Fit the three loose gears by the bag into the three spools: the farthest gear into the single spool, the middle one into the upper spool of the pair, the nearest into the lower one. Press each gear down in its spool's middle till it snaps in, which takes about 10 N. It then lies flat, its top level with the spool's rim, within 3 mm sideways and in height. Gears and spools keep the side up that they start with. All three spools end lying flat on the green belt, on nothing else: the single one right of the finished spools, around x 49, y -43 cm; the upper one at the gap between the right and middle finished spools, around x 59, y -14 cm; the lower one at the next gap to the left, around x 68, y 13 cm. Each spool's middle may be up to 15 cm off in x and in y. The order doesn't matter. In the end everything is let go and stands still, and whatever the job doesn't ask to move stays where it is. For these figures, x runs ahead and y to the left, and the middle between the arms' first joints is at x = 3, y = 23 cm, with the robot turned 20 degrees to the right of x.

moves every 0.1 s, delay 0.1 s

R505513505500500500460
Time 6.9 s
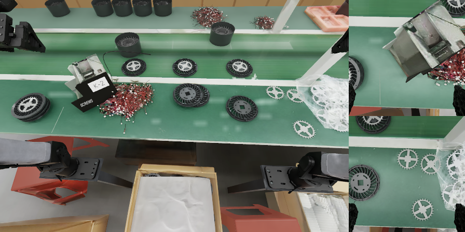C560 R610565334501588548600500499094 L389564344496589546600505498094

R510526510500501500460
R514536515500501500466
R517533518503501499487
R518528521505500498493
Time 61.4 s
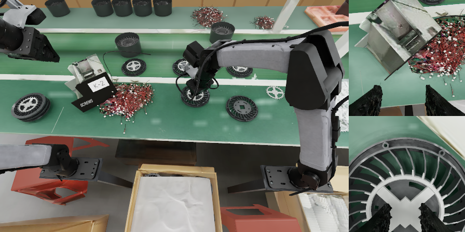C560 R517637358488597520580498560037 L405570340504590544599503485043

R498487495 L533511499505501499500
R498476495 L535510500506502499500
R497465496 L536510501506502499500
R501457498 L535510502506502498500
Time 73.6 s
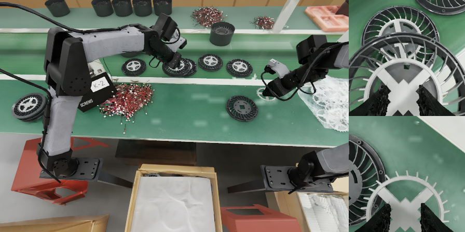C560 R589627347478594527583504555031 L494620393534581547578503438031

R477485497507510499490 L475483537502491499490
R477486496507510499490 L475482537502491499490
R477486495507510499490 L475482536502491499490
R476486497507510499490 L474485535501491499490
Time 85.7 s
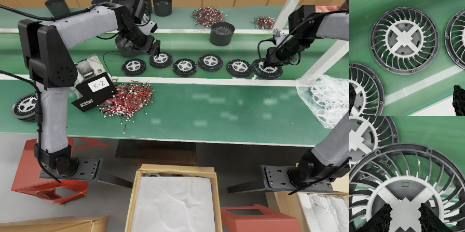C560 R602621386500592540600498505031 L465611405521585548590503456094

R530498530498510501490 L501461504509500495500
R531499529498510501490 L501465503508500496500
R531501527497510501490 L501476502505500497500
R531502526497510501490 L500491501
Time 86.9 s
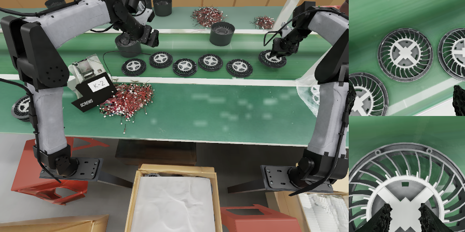C560 R621630411505592538599500488031 L465600406524579556590503457094

R507516498499503500490 L500506500
R507516498499503500490 L500506500
R507515500 L500505500
R507510501501503499490 L500505500
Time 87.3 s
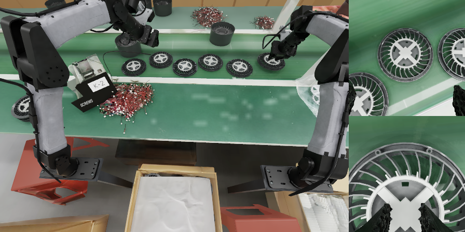C560 R621634410505593537599500487031 L465600406524579556590503457094

R507510501501503499490 L500505500
R507511500 L500503500
R507507501
R507506501
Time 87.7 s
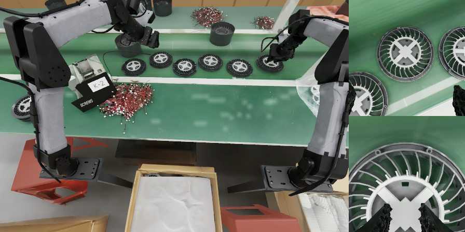C560 R621637410505593537599500487031 L465601406524580555590503457094

R507507501
R507508500
R507506500
R507505500
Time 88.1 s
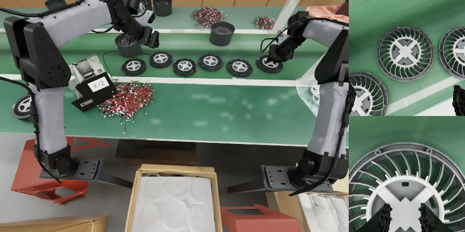C560 R621638411505592538599500487031 L465601406524580555590503457094

R507505500
R507505500
R507505500
R506505499
R506505498
R506505498
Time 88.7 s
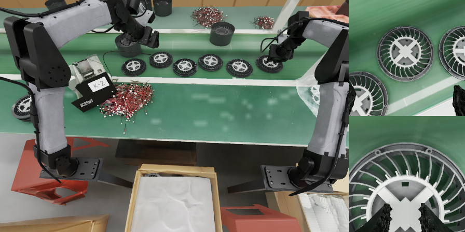C560 R621638411506592538599500487031 L465601406524580555590503457094

R504504498499501500514
R503503499499501500512
R501502499500500500511
R499500498
R498488497
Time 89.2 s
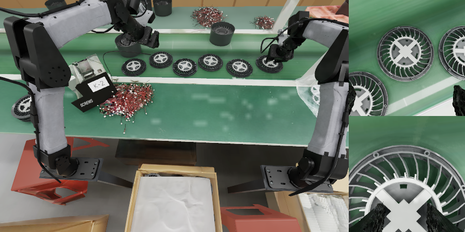C560 R621638411506592539599499486042 L465601406524580555590503457094

R498476497
R498462497
R498448498
R498458497
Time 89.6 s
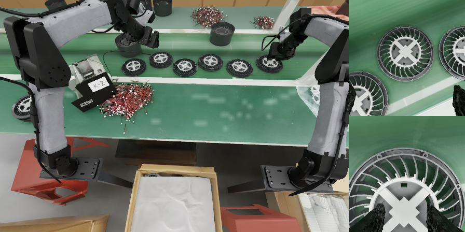C560 R622630413506591541599499486042 L465601406524580555590503457094

R498479491496500501500
R497501485492500501500
R497505486492500501500
R497490485495500501500
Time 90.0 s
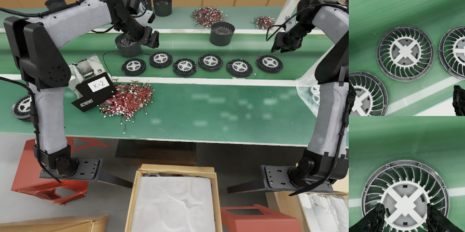C560 R622625413506591541599499486042 L465601406524580555590503457094

R496474481496500501500
R495463474498500501540
R493452468500500500540
R492443463502500500533
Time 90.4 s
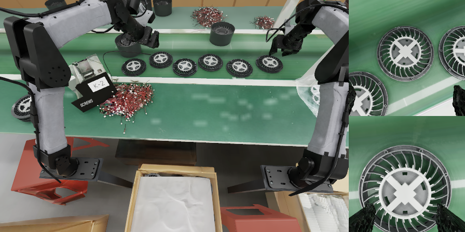C560 R621625406505594534599499486081 L465601406524580555590503457094

R492437463504500499513
R492441462505499499507
R492450460503499500500
R494463472
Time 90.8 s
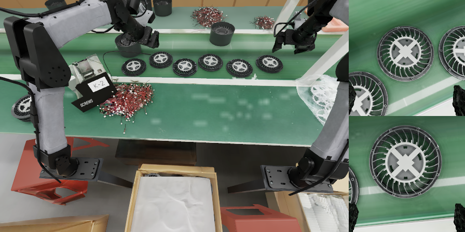C560 R619611395506593536599499486093 L465601406524580555590503457094

R496472485503499500500
R497481491
R497485491
R497484492
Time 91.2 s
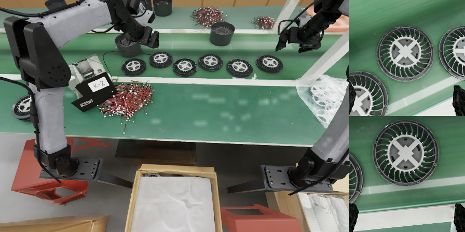C560 R618609393506593537599499486093 L465601406524580555590503457094

R497483493
R497484493
R498486495
R498493497
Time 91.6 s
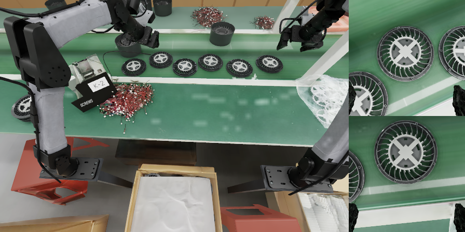C560 R618604392506592538599499486093 L465601406524580555590503457094

R499500498
R500504499
R500503500
R500503501
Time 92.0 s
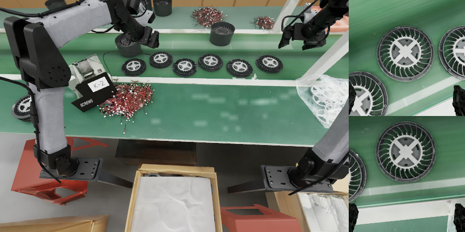C560 R618604391506592538599499486093 L465601406524580555590503457094

R500503501
R500502501
R500502501
R500502501
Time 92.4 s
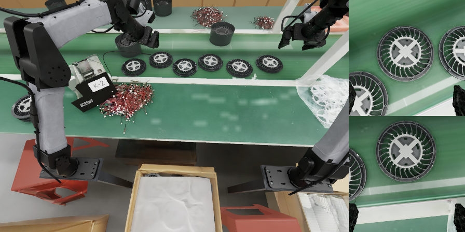C560 R618604391506592538599499486093 L465601406524580555590503457094

R500502501
R500502501
R500502501
R500502501
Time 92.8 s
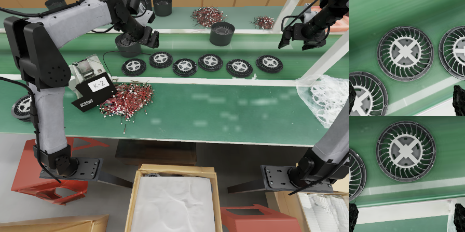C560 R618604391506592538599499486093 L465601406524580555590503457094

R500502501
R500502501
R500502501
R500502501
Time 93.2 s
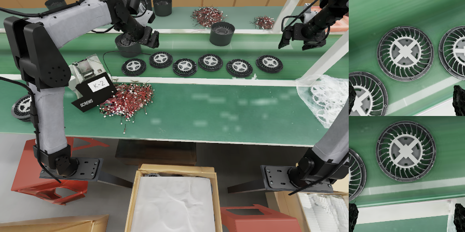C560 R618604391506592538599499486093 L465601406524580555590503457094

R500502501
R500502501
R500502501
done
